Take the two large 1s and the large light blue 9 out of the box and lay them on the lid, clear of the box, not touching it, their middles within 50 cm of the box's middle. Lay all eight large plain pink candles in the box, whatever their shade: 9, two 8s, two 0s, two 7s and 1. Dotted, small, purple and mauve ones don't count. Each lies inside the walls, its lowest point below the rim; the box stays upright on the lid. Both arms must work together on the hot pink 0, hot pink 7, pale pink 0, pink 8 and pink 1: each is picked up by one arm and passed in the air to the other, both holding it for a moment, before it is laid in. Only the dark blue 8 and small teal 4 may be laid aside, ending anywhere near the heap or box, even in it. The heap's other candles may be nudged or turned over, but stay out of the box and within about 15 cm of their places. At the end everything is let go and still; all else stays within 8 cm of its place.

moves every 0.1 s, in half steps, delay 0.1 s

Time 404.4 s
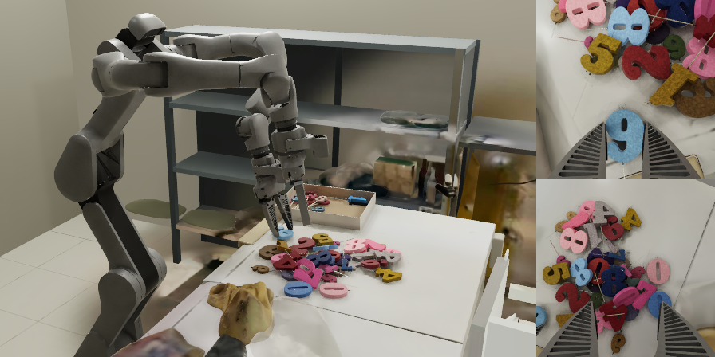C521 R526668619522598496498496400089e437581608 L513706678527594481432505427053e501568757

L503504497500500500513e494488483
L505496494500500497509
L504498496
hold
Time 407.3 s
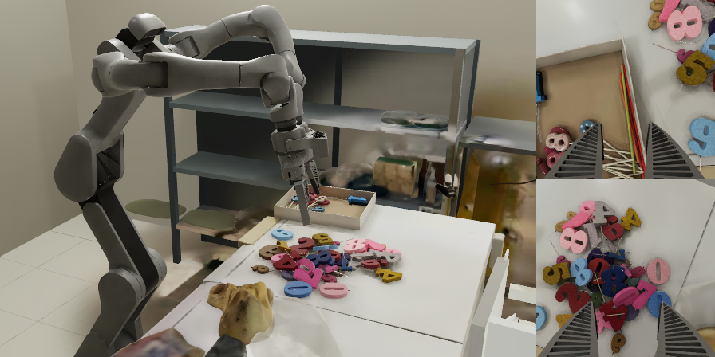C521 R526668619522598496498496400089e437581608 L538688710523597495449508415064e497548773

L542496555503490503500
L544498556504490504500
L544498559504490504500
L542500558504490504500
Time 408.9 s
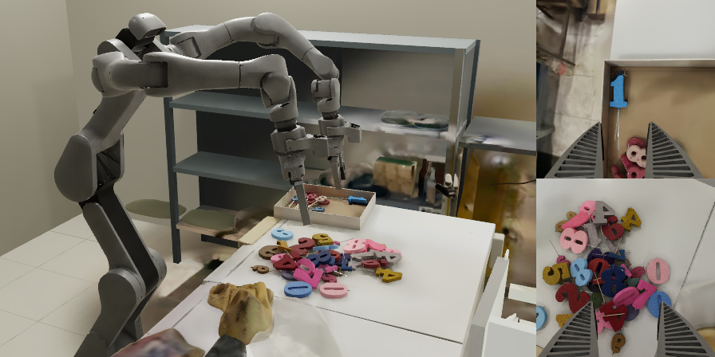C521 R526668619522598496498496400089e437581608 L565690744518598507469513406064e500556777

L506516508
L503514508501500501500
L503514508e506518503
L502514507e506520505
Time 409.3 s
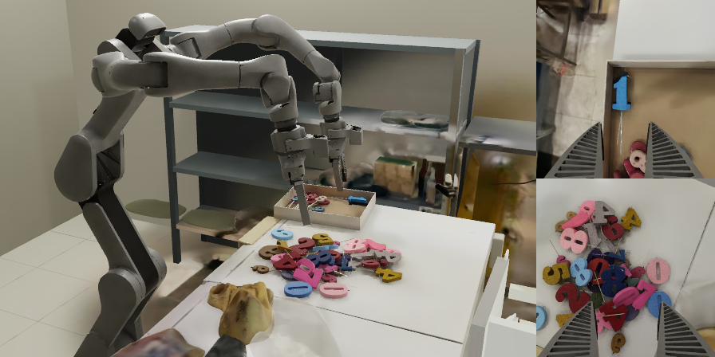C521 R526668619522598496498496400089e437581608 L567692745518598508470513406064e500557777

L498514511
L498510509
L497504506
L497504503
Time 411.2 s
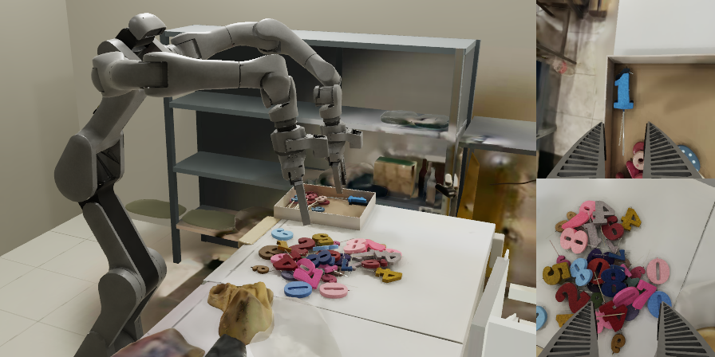C521 R526668619522598496498496400089e437581608 L566696747517598509469514406055e501560777

L506510500499500499492
L504512498499500499492
L503508500500498500492
L503508500500498500492
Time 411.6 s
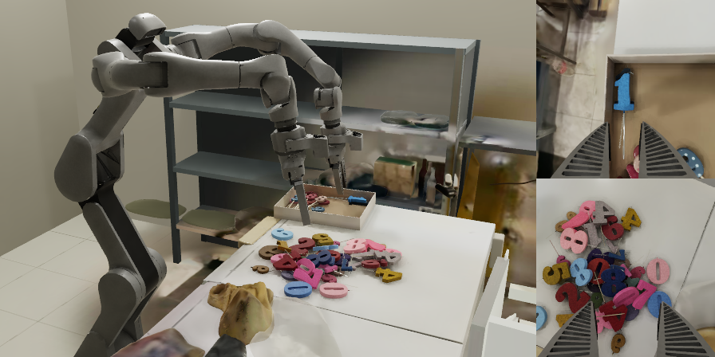C521 R526668619522598496498496400089e437581608 L567697747517598509469514406042e502562777

L504510498500500500492
L503512497499500501492
L503508500499500499492e503510506
L503508500499500499492e502510507
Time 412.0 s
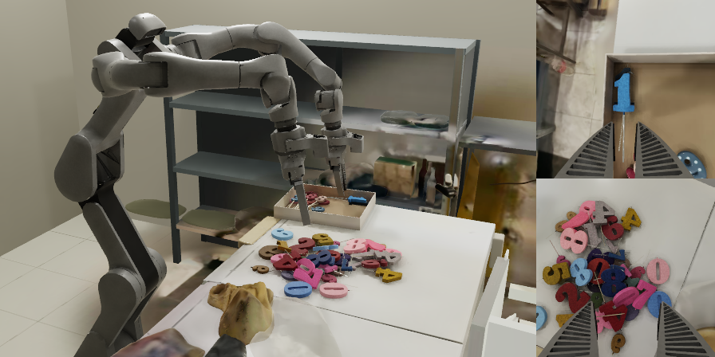C521 R526668619522598496498496400089e437581608 L567699747517598509469514406028e502563776

L503512503500498500492
L504512501500498500492
L503508497500500500495
L503508497
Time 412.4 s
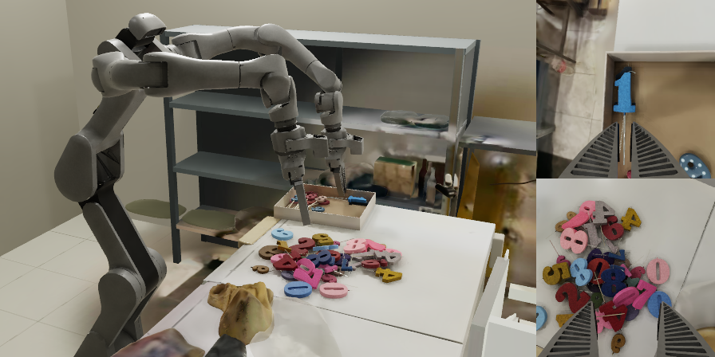C521 R526668619522598496498496400089e437581608 L567701748517598509469514406016e503564777

L504510498
L506512500
L506508500
L504508498
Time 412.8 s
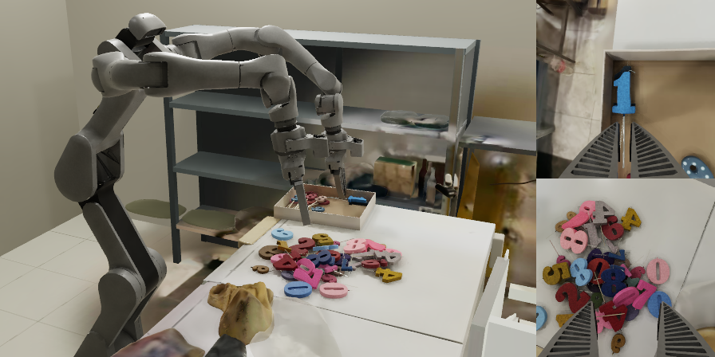C521 R526668619522598496498496400089e437581608 L567703748517598509469514406015e503566776

L506508497
L507510498
L507508498
L506504497499498499495
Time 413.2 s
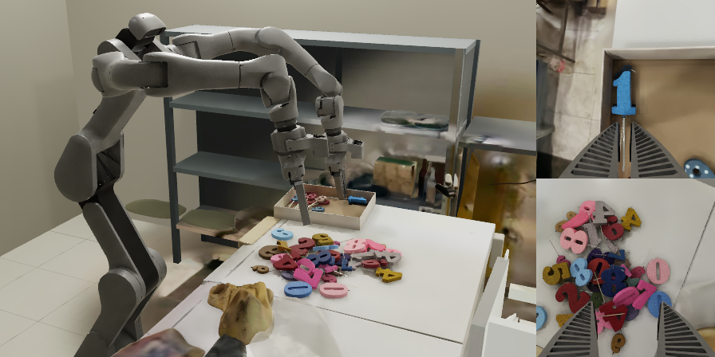C521 R526668619522598496498496400089e437581608 L568705748517598509469514406015e503567775

L506500497499498499495
L504498496499500499495
L503500497499500499495
L503498497499500499495
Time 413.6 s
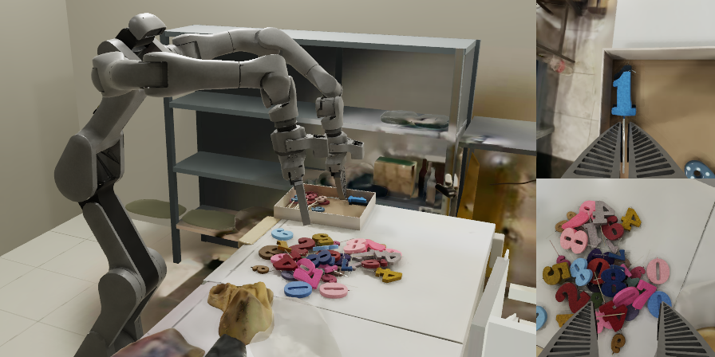C521 R526668619522598496498496400089e437581608 L568705748517598509469514406005e503567775

L506498497
L506498497
L504498498
L504496498
L504498498
L506498497
L506498497
L504496498
L503496497
L503498497
L506498497
L506498497
L504498498
L504496498
L506496497
L506498497
L504498498
L504498498
L506496497
L506498497
L504498498
L504498498
L506496497
L506498497
L504498498
L504498498
L506496497
L506498497
L504498498
L504484498
L506470497
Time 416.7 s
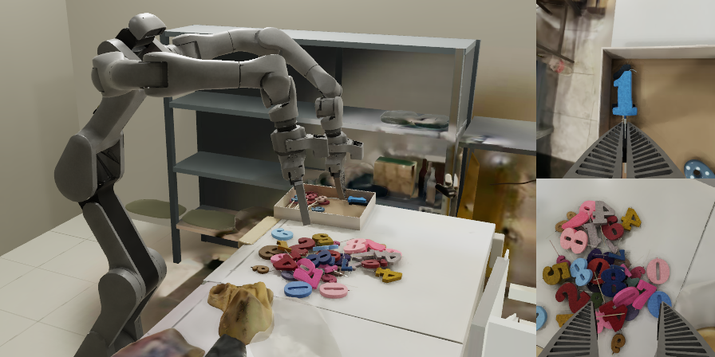C521 R526668619522598496498496400089e437581608 L568705748517598509469514406002e503567776

L506448497
L501432496
L504422496
L504420496
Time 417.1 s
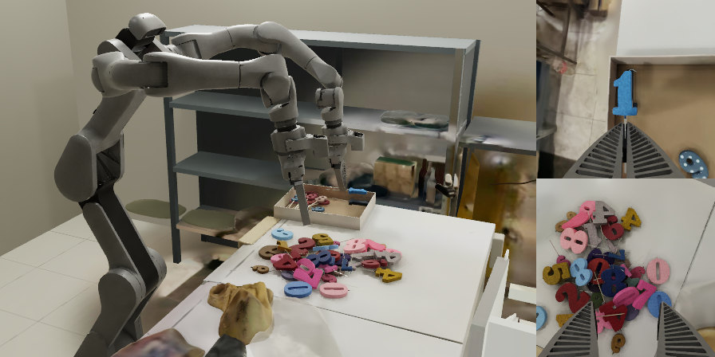C521 R526668619522598496498496400089e437581608 L568696748517598509469514406002e502562777

L504450496
L504480496
L500496497
L498496496
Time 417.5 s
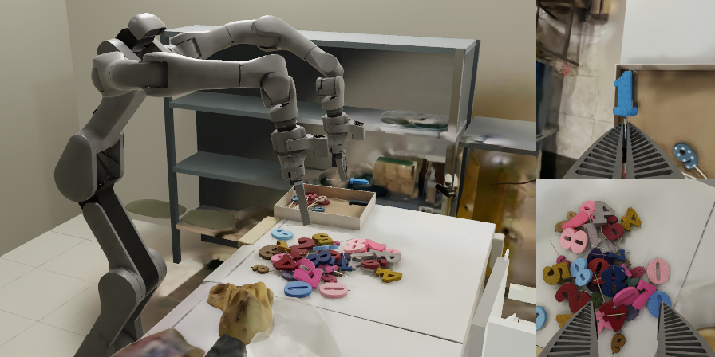C521 R526668619522598496498496400089e437581608 L568688748518598509469514406002e500557779

L500496497
L500496497
L500496497
L500496497
L500496497
L500496497
L500498497
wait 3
L479502475501508499500
L460504455503516497500
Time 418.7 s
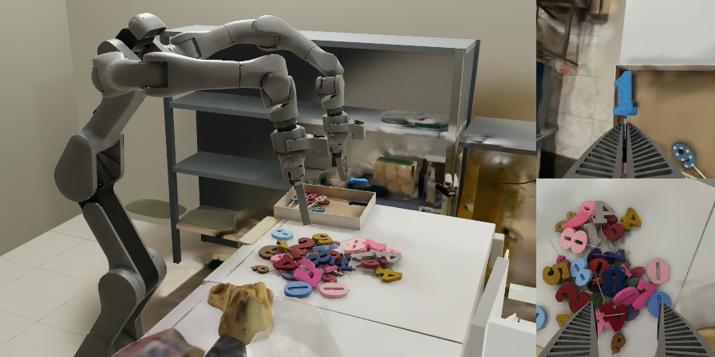C521 R526668619522598496498496400089e437581608 L567688747518598508468514406002e500557779

L452504443503520497500
L476500464503512497500
L476500464501514496500
L465500452501518496500
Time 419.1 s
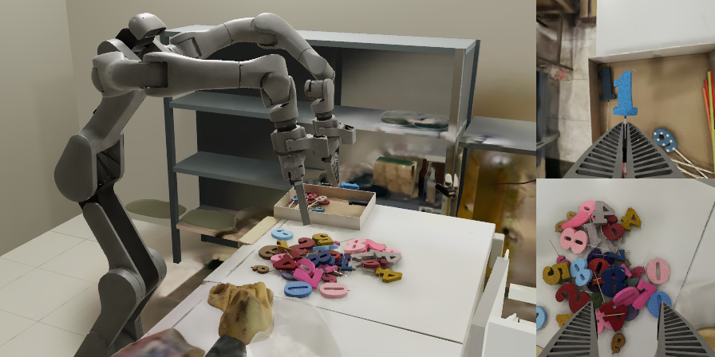C521 R526668619522598496498496400089e437581608 L559689739519598508459515410002e500555778

L455502443501520496500
L476500464501514496500
L474502463501514496500
L467502451503518494500e494484468
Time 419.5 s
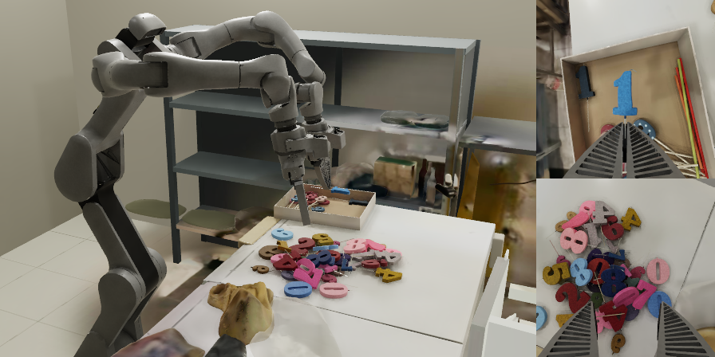C521 R526668619522598496498496400089e437581608 L551690730521598507449517415002e499553777

L456506441503522494500e492482458
L474500460501514496500
L473502462501514496500
L465506452501518496500
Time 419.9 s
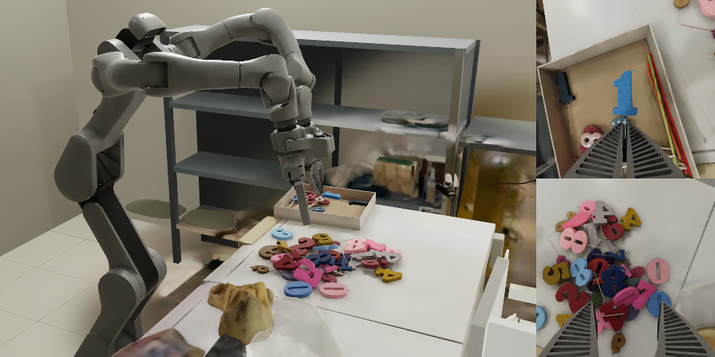C521 R526668619522598496498496400089e437581608 L544691722524597506441519422002e498551771

L455510443503522497500
L471510463503514497500e491490459
L470512462503514497500e491490457
L462508449501518496500
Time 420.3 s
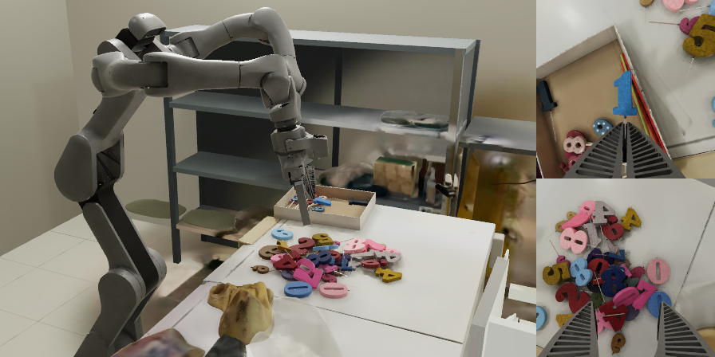C521 R526668619522598496498496400089e437581608 L537692713526596505432522430002e497550765

L449510440501520496500
L469510463500514497500
L469514463501514499500
L463518452503518497500e483498444
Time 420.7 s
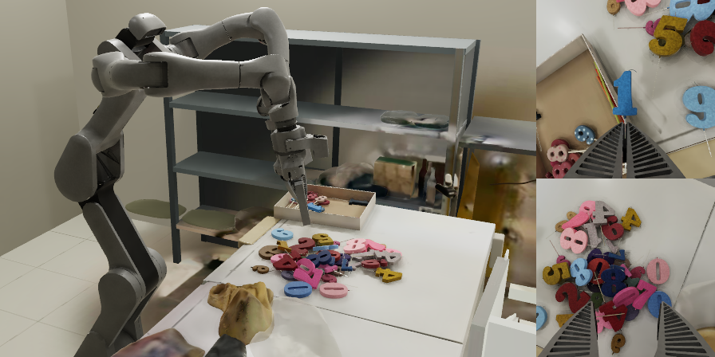C521 R526668619522598496498496400089e437581608 L529693705528596502426523437002e496549758

L457518447503520497500e479498437
L473510467500512497500
L482516475500508497500
L483524477500508497500
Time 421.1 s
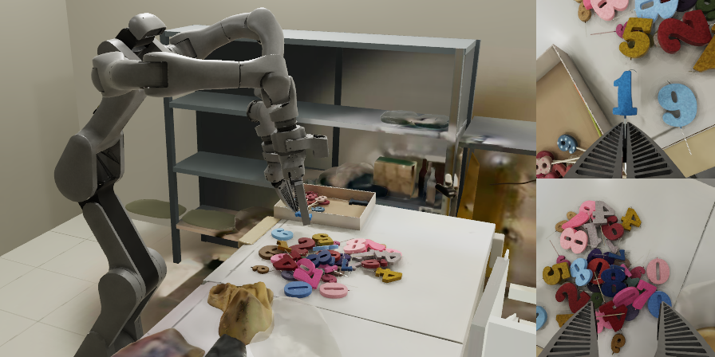C521 R526668619522598496498496400089e437581608 L522697698530595501420525445002e493550749

L483528477501508499500e490512464
L491518483e487502469
L498516490
L503518494
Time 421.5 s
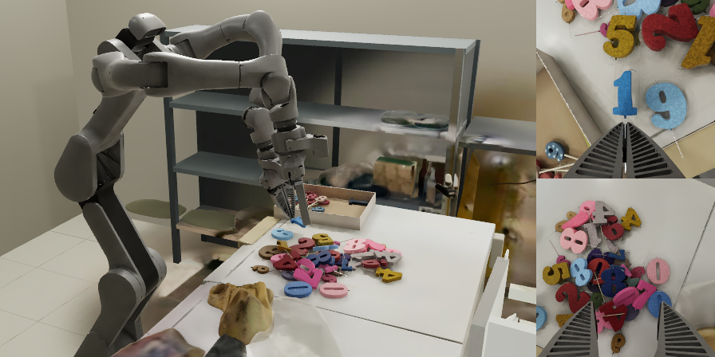C521 R526668619522598496498496400089e437581608 L520701695530595501418526449002e492552744

L501520496
L501518496
L501514496
L501514496e495502487
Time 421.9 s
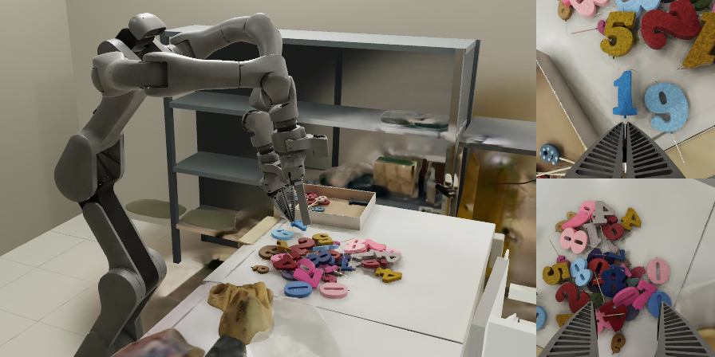C521 R526668619522598496498496400089e437581608 L520704695530595501418526448002e492553743

L503514497e494502486
L503510494
L504506493
L503504494499500499517
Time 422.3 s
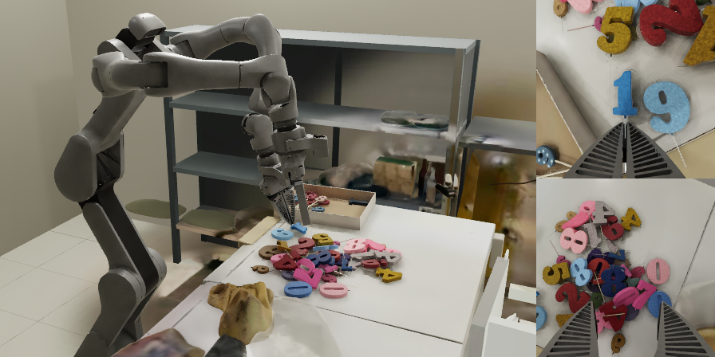C521 R526668619522598496498496400089e437581608 L520706695530595501418526449002e492554741

L500504497497500500517
L501504499499500499512
hold
hold
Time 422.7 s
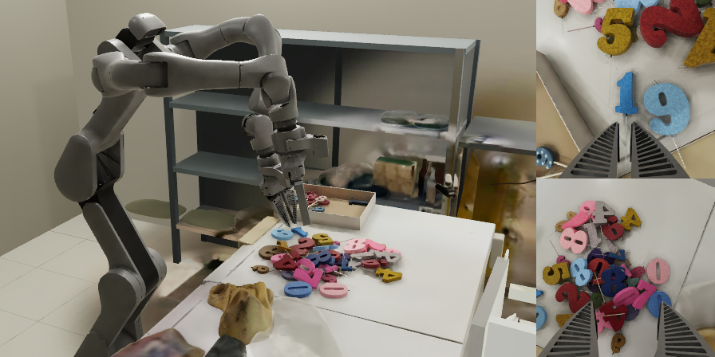C521 R526668619522598496498496400089e437581608 L520706694530595500419526448017e492554741

hold
hold
hold
hold
hold
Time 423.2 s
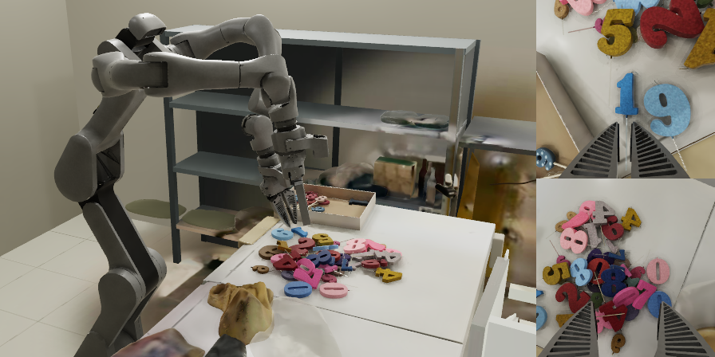C521 R526668619522598496498496400089e437581608 L520706694531595500419527448017e492554741

hold
L500482500
L500466500
L501438501
L503420503
L524430522500492500540
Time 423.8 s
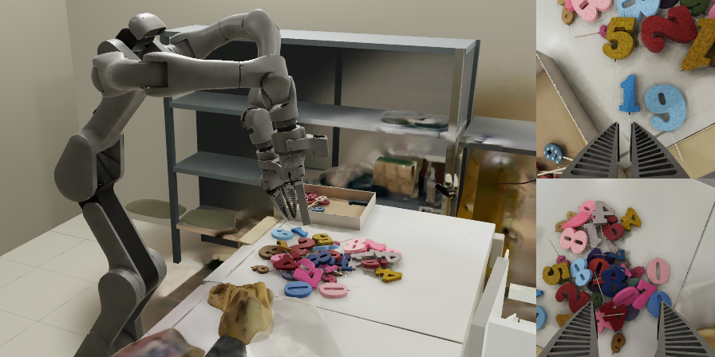C521 R526668619522598496498496400089e437581608 L520699694531595500418527449017e491550743

L541450541501486501540
L534472540500486503531
L537480539499486501512
L542486549500482503506
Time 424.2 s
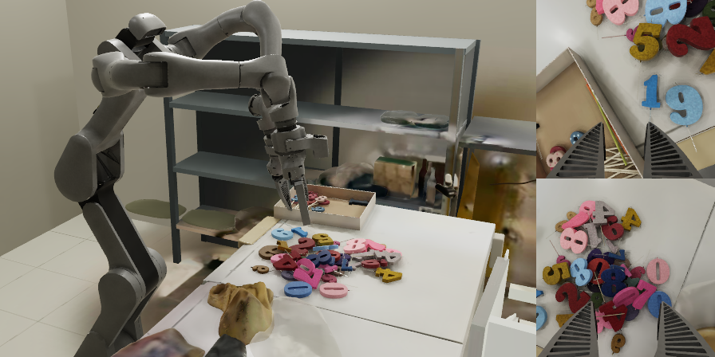C521 R526668619522598496498496400089e437581608 L526691701531595503422527443061e490544749

L549486553500480503500
L531488531500488500500
L528490531500488500500
L539490544500484503500
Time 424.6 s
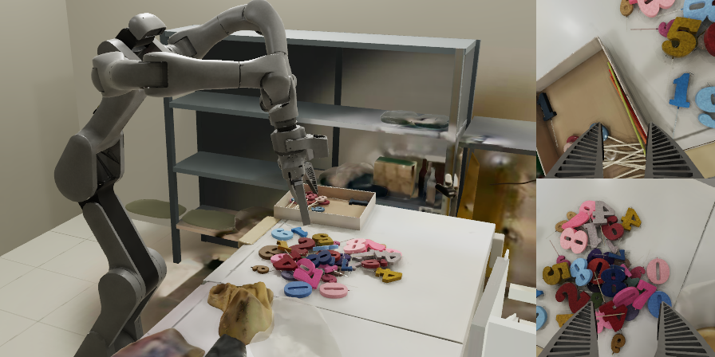C521 R526668619522598496498496400089e437581608 L534689710530595506428527436064e491543754

L551490554500480503500
L530492533499488501500e510506525
L528494531500488500500e511508526
L539496544501484501500
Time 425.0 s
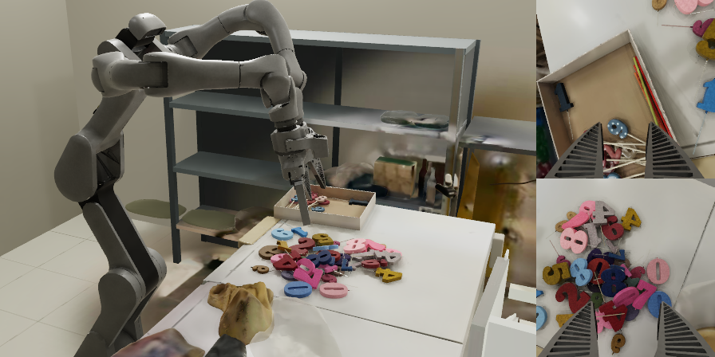C521 R526668619522598496498496400089e437581608 L542688718529595510435527429064e493544758

L548498555501482501500
L526498534500488503500
L524500533499488501500
L535502545499484501500
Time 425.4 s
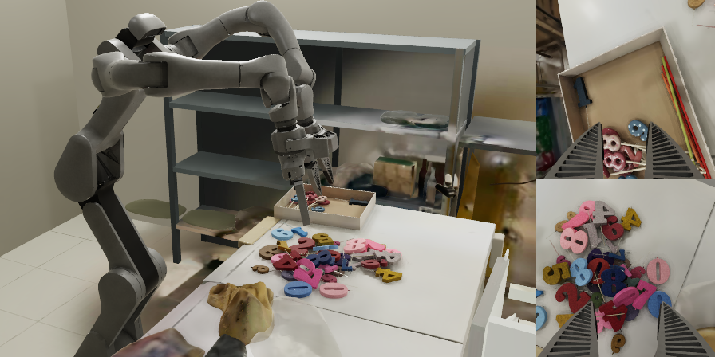C521 R526668619522598496498496400089e437581608 L550687726528595513441528424064e494545762

L545502555501480501500
L525502531501488501500
L524506530499490501500e511518515
L529508537499488501500e512522519
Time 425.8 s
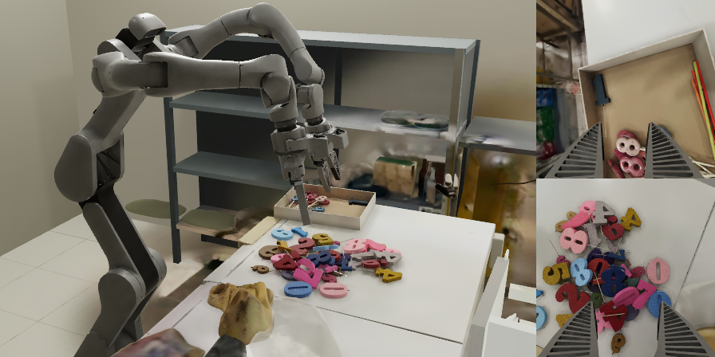C521 R526668619522598496498496400089e437581608 L557688735527595516449529419064e496548763

L533506541501486501500
L525506531501490501500
L511504515500494500500
L505512510
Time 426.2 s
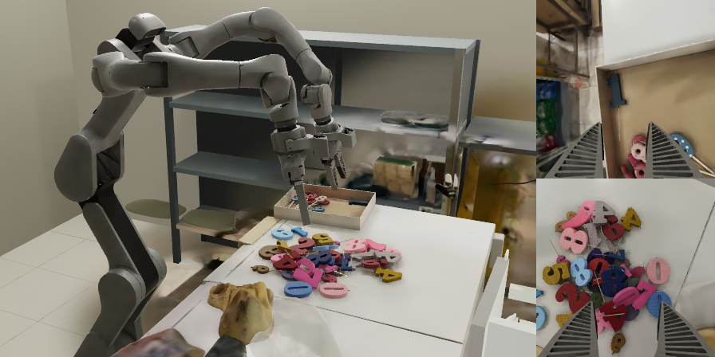C521 R526668619522598496498496400089e437581608 L563689741526595519455529416064e498551765

L507516510499496501500
L509516511
L507512510
L505510507
